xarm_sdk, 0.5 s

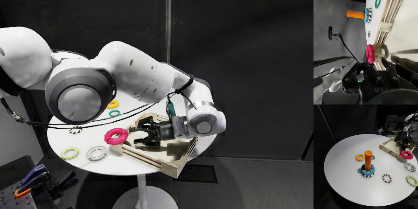R 518 2 73, -65 73 -24, 16 -18 -97, 55. Camera 184 -484 528, 61 64 -48, 72 -69 -1
arm.set_servo_cartesian([518.4, 1.8, 73.4, -103.7, 0.0, 41.7])
arm.set_gripper_position(533)

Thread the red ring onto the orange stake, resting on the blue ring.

arm.set_servo_cartesian([507.7, 13.6, 72.7, -103.6, 0.1, 41.4])
arm.set_gripper_position(527)
